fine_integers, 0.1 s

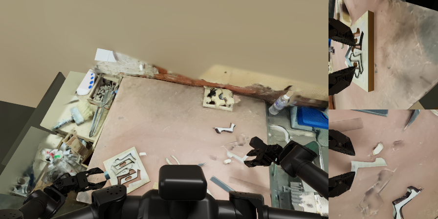R 301 -404 73, 17 29 -94, 86 -52 -1, 39. L 171 389 66, 35 -62 -70, 87 50 0, 49. Camera -22 36 1176, 49 3 -87, 4 -100 -1
30096,-40438,7281,-25559,-14423,-4420,3943,17149,38914,6643,12064,20866,-5044,4866

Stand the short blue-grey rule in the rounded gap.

30074,-40445,7269,-25566,-14423,-4421,3968,17033,38958,6734,12052,20911,-5050,652
